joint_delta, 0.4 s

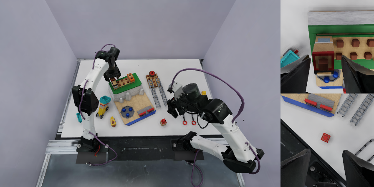R joints 40 53 77 -71 -4 -3, 143 -170 281, 50 49 -71, 70 -72 0, 52. L joints -17 118 121 -76 -14 -42, 408 187 175, 32 15 -93, 44 -90 1, 54. Camera -173 14 950, 51 -2 -86, -1 -100 1

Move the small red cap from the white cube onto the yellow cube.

L500491497508499500501
